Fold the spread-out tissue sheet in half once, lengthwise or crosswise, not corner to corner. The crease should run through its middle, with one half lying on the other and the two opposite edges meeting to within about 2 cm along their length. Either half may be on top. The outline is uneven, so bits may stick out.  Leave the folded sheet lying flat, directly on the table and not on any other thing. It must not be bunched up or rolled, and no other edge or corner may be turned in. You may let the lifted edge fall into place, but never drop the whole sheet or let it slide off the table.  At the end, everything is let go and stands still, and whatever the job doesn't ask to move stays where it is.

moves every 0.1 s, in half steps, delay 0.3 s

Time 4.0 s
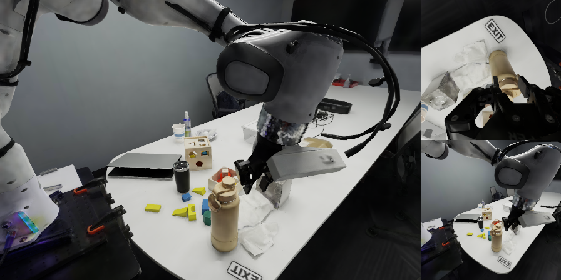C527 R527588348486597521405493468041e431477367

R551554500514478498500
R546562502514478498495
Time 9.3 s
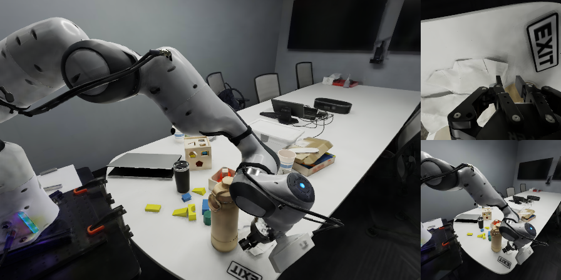C527 R530656362481594529416499446031e453517357

R509512495
R508512497
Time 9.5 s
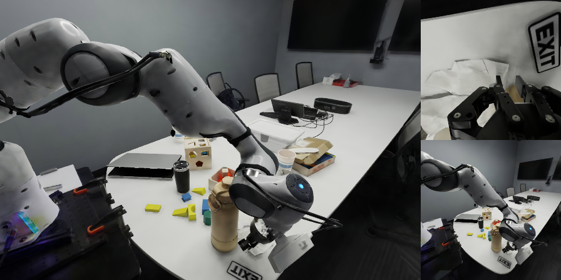C527 R530657362481594529416499446031e453518356

R507512499
R504510500
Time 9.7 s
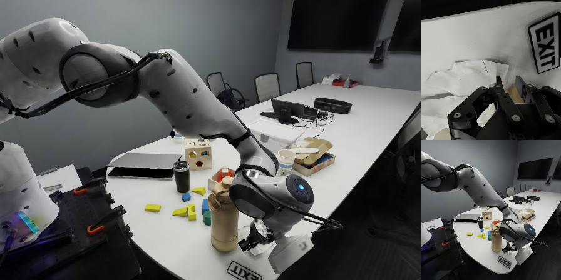C527 R530657362481594529415500447031e453518355

R503506499
hold
